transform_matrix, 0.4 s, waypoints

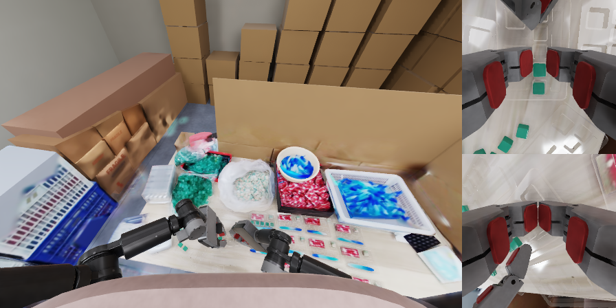R 344 -27 18, 28 34 -90, -57 -70 -44, 11. L 325 34 26, 2 -30 -96, -100 -5 0, 22. Base. Camera 79 -1 943, 69 -1 -73, -1 -100 1
right matrix: 0.776 -0.567 0.275 0.344 -0.630 -0.697 0.342 -0.027 -0.002 -0.439 -0.899 0.018; gripper: 0.011
left matrix: 0.052 -0.999 0.016 0.325 -0.954 -0.054 -0.295 0.034 0.296 0.000 -0.955 0.026; gripper: 0.022
base: 0.000 0.000 0.000

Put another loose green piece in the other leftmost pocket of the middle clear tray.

right matrix: 0.778 -0.569 0.268 0.344 -0.629 -0.701 0.338 -0.027 -0.004 -0.431 -0.902 0.017
left matrix: 0.051 -0.999 0.017 0.325 -0.954 -0.054 -0.296 0.033 0.296 -0.001 -0.955 0.025
base: 0.000 0.000 -0.001
